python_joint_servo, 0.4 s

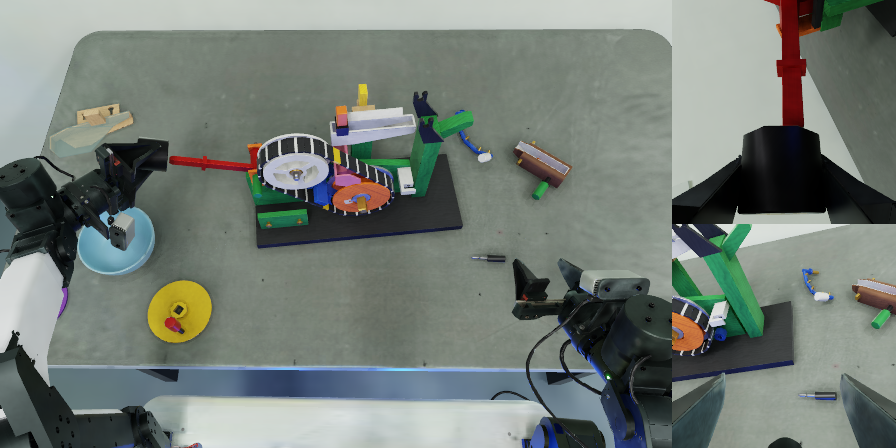R joints -4 26 31 -31 -17 10, 241 -267 202, 86 24 -45, 12 -95 -28, 69. L joints 20 83 49 12 57 126, 409 304 216, 77 -60 -23, 0 35 -94, 46. Camera -2 7 851, 43 2 -90, 2 -100 -1
right.servo_j([-0.061, 0.458, 0.548, -0.533, -0.305, 0.170])
right.gripper.move(0.069)
left.servo_j([0.353, 1.440, 0.858, 0.202, 0.999, 2.196])
left.gripper.move(0.046)

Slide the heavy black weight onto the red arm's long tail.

right.gripper.move(0.070)
left.servo_j([0.350, 1.435, 0.860, 0.203, 1.005, 2.196])
left.gripper.move(0.000)
